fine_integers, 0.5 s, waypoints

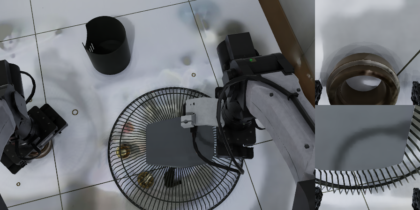R 278 -179 66, -1 1 -100, 97 -23 -1, 94. L 336 211 18, 6 0 -100, 59 -81 3, 93. Camera 72 3 787, 37 -7 -93, -18 -98 0
27814,-17888,6613,-24474,-19453,46,9400,33591,21053,1805,29727,9631,827,9325

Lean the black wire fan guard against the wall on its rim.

27551,-17576,6531,-24033,-20153,46,9400,30453,21695,13651,29650,9619,1193,9400
